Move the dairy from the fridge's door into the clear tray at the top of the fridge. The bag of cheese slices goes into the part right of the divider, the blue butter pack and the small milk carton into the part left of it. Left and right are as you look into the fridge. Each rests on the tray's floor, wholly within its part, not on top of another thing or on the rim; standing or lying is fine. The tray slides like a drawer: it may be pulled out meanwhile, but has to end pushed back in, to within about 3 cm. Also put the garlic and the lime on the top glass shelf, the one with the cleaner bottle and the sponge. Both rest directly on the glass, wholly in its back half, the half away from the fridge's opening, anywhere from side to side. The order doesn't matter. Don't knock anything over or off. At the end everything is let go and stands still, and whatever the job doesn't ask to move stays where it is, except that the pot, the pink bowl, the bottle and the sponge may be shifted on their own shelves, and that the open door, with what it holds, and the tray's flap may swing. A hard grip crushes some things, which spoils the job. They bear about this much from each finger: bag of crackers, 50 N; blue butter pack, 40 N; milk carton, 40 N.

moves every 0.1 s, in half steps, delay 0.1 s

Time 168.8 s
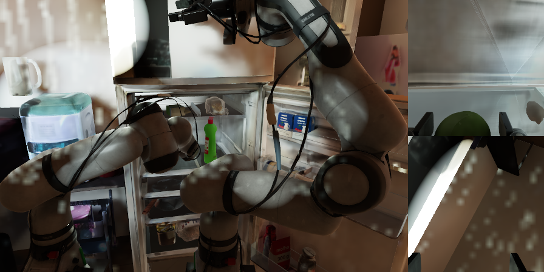C518 R478477443403511521487547413089e576563359 L452633589494526596600495507069e465565432

L511474412508502481500
L508472403504502479500
L503476413502500482500
L503474411498500480500
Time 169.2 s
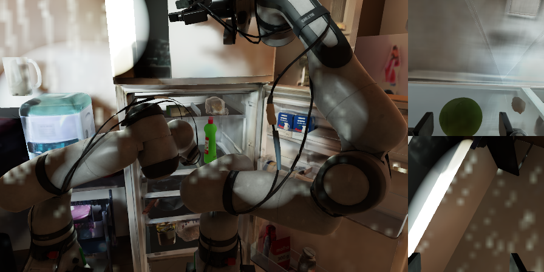C518 R478477443403511521487547413089e576563359 L454630578497522597599488506069e466563420

L505476411496500478500
L508476407494502479500
L508482425494502483500
L518488422492504483500
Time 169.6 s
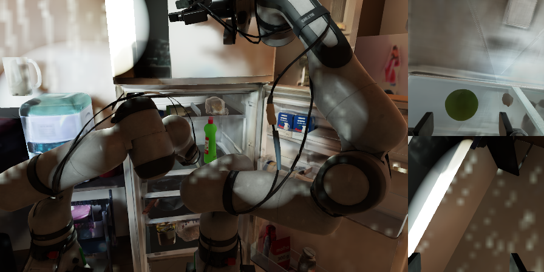C518 R478477443403511521487547413089e576563359 L455624564499523597598479506069e464556407

L524492419490506483500
L529494416488506483500
L526498427490506485500
L525502433489508487500
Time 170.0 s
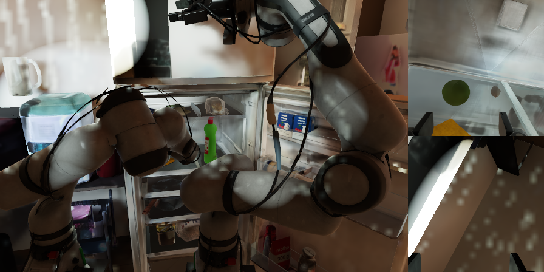C518 R478477443403511521487547413089e576563359 L458622554502525597596473505069e460550398

L522506441489506489500
L519506448489506491500
L517506456491506493500
L516508462491506495500
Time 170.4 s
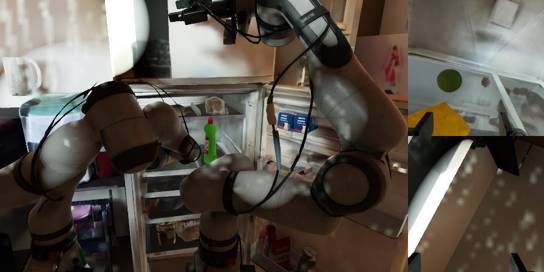C518 R478477443403511521487547413089e576563359 L461621546506527596595469503069e456545392

L515510468491506495500
L513510472491504495500
L513508474492504497500
L514508476492504497500e472460503
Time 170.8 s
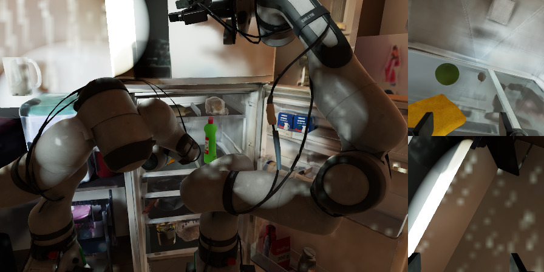C518 R478477443403511521487547413089e576563359 L463620542508528596594466502069e453543389

L515508474492504497500e470460503
L512510479492504499500
L510510485494504499500
L507510489494504501500
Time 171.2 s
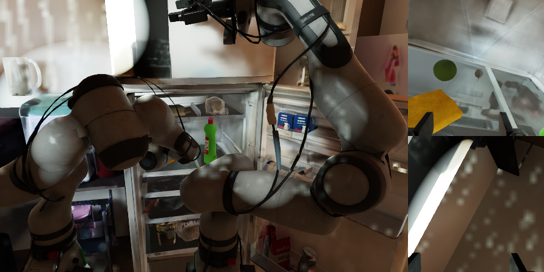C518 R478477443403511521487547413089e576563359 L464620539510529595593464502069e451541387

L507510493494502503500
L508508495
L508508495
L508508497
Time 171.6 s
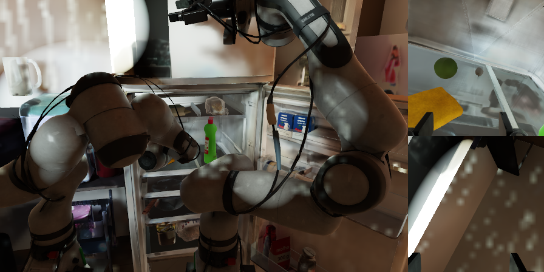C518 R478477443403511521487547413089e576563359 L464621539510531595593465502069e450540388

L506506497
L504504500
hold
hold
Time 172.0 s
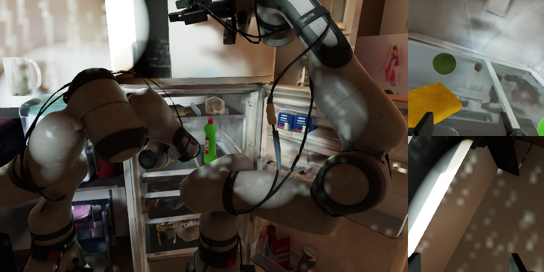C518 R478477443403511521487547413089e576563359 L465622538511533594594465501069e449538389

L498498504
L498498504
L498498504
L498498504
L498498504
L498498504
L498498504
hold
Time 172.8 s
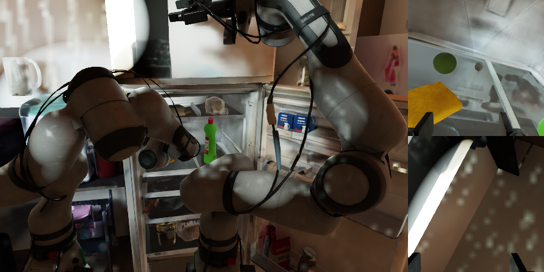C518 R478477443403511521487547413089e576563359 L464622538510533594594465502069e449537389

hold
hold
hold
hold
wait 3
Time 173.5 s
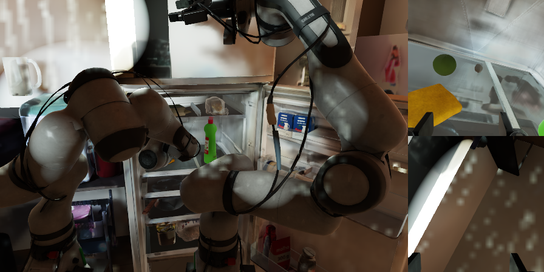C518 R478477443403511521487547413089e576563359 L464621539510532594594465502069e449538389

hold
hold
hold
hold
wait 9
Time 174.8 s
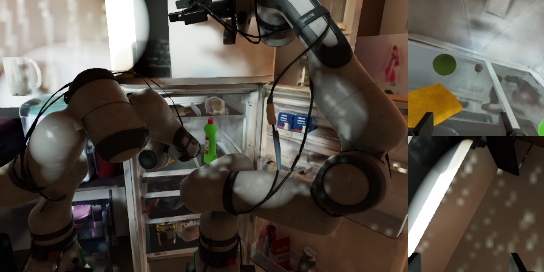C518 R478477443403511521487547413089e576563359 L465621538510532594594465502069e449538389

done
